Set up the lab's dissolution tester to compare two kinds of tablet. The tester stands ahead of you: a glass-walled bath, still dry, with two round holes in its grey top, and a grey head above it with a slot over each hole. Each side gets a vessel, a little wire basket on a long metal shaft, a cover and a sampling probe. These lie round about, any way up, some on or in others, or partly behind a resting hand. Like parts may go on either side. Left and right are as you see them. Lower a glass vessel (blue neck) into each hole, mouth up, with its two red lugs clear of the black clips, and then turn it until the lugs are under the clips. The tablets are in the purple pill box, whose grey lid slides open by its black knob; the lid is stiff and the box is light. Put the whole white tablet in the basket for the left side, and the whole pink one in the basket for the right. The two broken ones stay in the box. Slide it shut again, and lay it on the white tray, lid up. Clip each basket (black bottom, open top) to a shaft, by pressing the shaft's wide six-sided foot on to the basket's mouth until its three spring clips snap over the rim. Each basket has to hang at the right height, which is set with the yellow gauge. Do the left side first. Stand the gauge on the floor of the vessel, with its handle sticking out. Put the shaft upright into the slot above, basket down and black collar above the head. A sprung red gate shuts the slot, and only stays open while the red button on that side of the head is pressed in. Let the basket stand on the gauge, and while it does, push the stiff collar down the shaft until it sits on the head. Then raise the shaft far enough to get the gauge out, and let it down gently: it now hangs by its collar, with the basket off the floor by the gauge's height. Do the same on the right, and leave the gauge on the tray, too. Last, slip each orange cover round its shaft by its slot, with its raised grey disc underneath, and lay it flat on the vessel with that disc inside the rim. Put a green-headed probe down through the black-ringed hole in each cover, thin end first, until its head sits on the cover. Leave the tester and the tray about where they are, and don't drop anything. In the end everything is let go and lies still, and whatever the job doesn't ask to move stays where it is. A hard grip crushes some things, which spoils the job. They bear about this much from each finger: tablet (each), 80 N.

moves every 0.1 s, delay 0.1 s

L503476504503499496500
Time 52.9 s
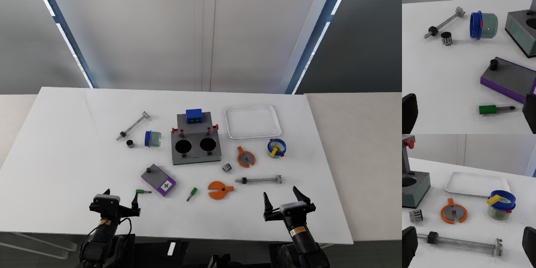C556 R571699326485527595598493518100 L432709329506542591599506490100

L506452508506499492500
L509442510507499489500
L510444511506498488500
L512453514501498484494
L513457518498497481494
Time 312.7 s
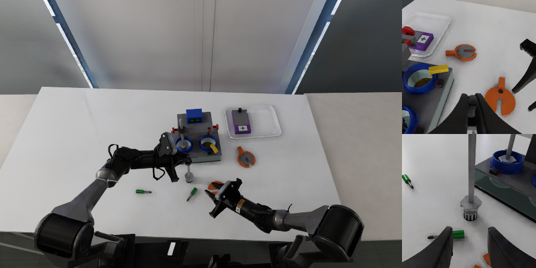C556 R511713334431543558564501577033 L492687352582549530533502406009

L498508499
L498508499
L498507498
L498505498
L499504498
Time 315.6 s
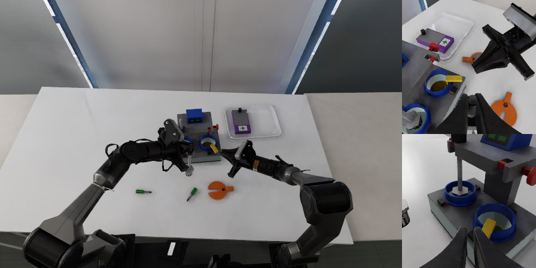C556 R524704369419532549551500586007 L495671356570556544553501415009

R511491540501494503500 L513464513504485493491
R509491541501494503492 L514465514504485492491
R508492542501495503492 L515467515504485492491
R507493537500495503500 L514469515504486492491
R500495529500496502500 L515470517504485493491
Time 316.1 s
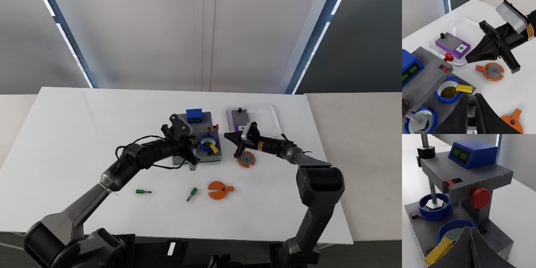C556 R528700387414528543545499589000 L499666360561555557567503426009

R493496523500496502500 L517469520504483493491
R485498513 L520471523504482492491
R479499505 L520474524504481492491
R478500499 L520479524503482492491
R482500501 L520483525502482492491
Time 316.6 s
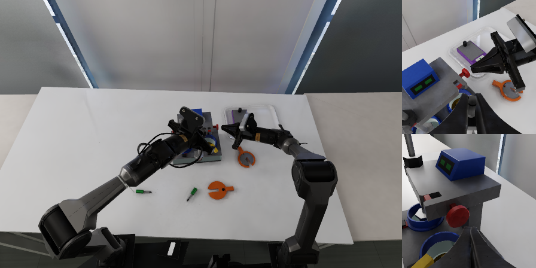C556 R524699393412526539540500591000 L505663368545554571582505444009

R490500504 L515483516502488493492
R493500504 L514484514502489493491
R492499503 L513484513502490493492
R490499502 L514484514502490493491
R492499502 L511484509501493493491
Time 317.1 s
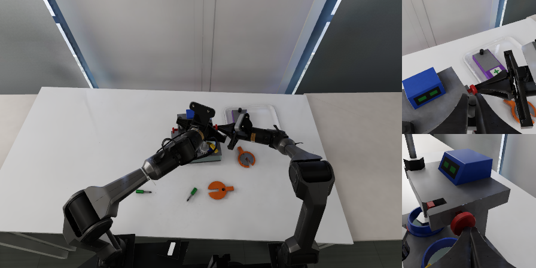C556 R521699393412527540541500591000 L510664376531552579592505460009

R494499502 L507484507501496493491
R496499502 L505483506501498494492
R496499502 L504482507502499494491
R496499502 L504483507502500494492
R496499502 L502483508502500494491
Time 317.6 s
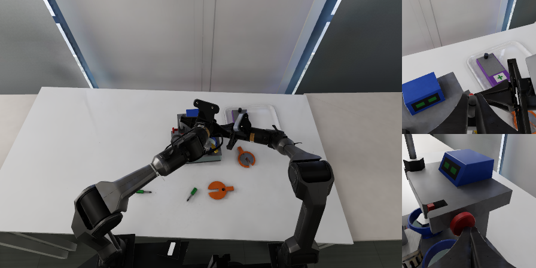C556 R520699393412527540541500591000 L512664380527552581594505465009

R496499501 L503483509502500494491
R498499501 L505482507502500494491
L506482503501501493491
L506482500501501493491
L505482499501501493491
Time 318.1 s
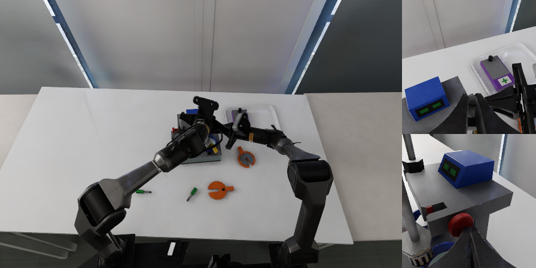C556 R519699393412526540541500591000 L511664383526552581594505467009

L505483498501501493492
L505483498501501494491
L505485498501501495491
L503488499501501496492
L501492499
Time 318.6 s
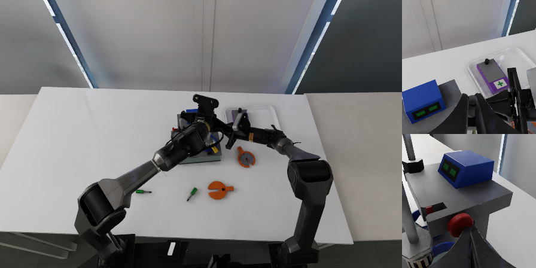C556 R519699393412526540542500591000 L512662383528551581594502467009

L500495499
L500496499
L500497499
hold
hold
